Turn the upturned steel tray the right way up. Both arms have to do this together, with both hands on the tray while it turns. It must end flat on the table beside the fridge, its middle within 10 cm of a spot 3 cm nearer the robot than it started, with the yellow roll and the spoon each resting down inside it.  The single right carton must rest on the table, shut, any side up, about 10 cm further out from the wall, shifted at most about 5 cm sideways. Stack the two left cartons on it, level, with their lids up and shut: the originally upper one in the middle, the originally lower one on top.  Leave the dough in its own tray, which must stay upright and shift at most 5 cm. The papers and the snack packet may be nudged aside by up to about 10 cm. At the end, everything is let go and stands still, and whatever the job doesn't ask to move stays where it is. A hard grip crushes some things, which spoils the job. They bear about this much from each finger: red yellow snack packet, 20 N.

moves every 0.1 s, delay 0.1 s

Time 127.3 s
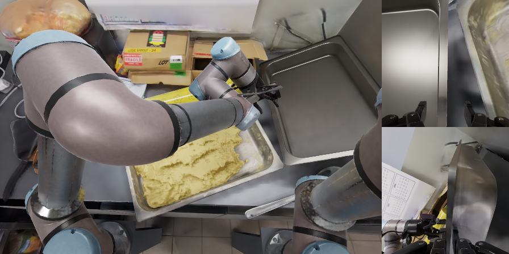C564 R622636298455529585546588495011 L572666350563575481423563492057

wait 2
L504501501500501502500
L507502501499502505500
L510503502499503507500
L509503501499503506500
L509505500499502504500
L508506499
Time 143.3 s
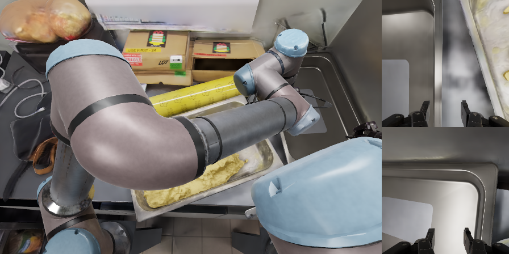C564 R632662312504592539516538409042 L577668353521598502402521498047

R489497515499494497500 L484488503503497500500
R489497516500494497500 L482491503503497500505
R488497516500493497500 L481493504504497500505
R488497517500492497500 L478495504504496501505
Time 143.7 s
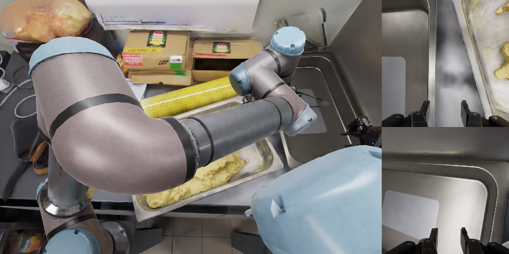C564 R628662316504592539522537410034 L573665353520598504402520496047

R487497518500492497500 L477495505505496501505
R486497519499492497500 L475496505505496501500
R486497520499492497500 L475496505505496501500
R488497516499493497500 L479496504504496501500
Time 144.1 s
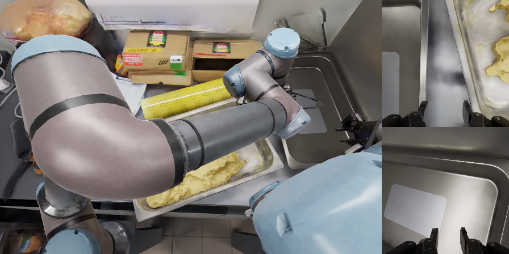C564 R625661321503592539529536411034 L568665354519598508402519494052

R488497516500493497500 L479497504504496501500
R488497516500493497500 L479497504504496501500
R487497518500492497500 L477497504504496501500
R487497519500492497500 L476497504504496501500
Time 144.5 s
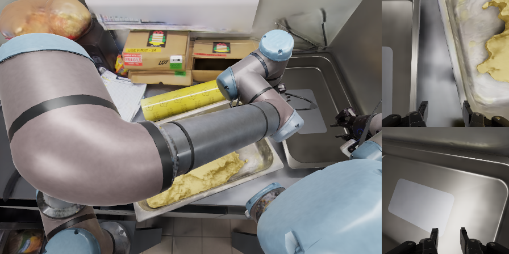C564 R622661325503592538535535413034 L563664355518598512402519491052

R489497515500493497500 L480497503504497500500
R489497515500493497495 L480497504504496500506
R489497516500493497495 L480498504504496500506
R488497517499492497495 L478498504504496501506
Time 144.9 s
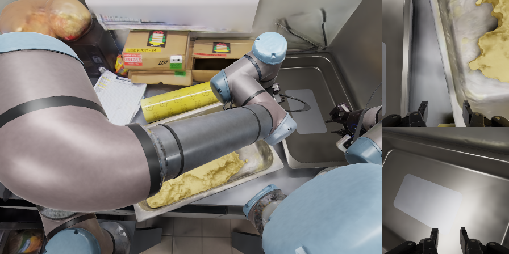C564 R619660328503592538541534415034 L558664355517597516402518489052

R487497519499492497490 L476498504505496501506
R486497519499492497500 L475497504505496501500
R485496520499491497500 L475497505505496501500
R488497516500493497500 L479497504504496501500
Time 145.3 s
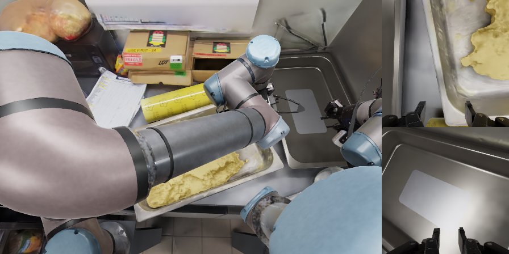C564 R616660333502593538547532418027 L553663356515597520403518487058

R488497516500493497500 L479497504504496501500
R488497517500493497500 L479498504504496501500
R487497518500492497500 L477498504504496500500
R487497519500492497500 L476497504505496500500
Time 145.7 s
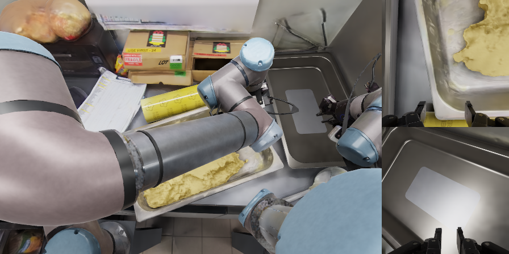C564 R613659337502593538553531421024 L547663357514596523403518484058

R486497519500492497500 L475497504505496501500
R486497520499491497500 L474497504505495501500
R488497516499493497500 L479498504504496501500
R488497516499493497500 L479498504504496501507
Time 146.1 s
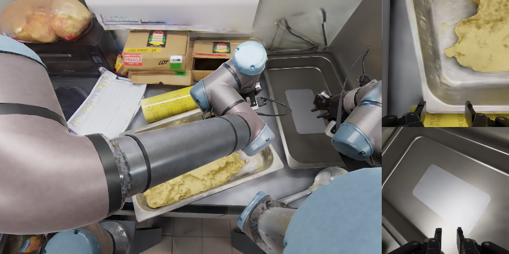C564 R609659341502593538559530425024 L542663357512595527403518482058

R488497516500493497500 L479498504504496501507
R487497518500492497500 L477497504504496501507
R487496519500492497500 L476497504505496501507
R486496520500491497500 L475497504505496501500
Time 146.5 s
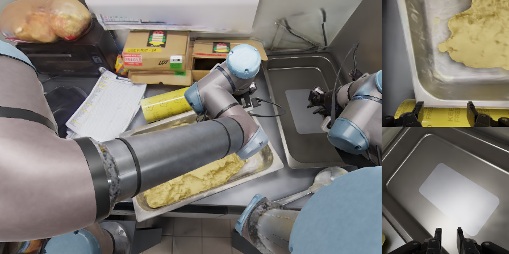C564 R606658345502593537564528428024 L537662358510595531404517479064

R486496520500491496500 L475497504505496501500
R488497516500493497500 L479498504504496500500
R488497516500493497500 L479498504504496500500
R488497516499493497500 L478498504504496500500
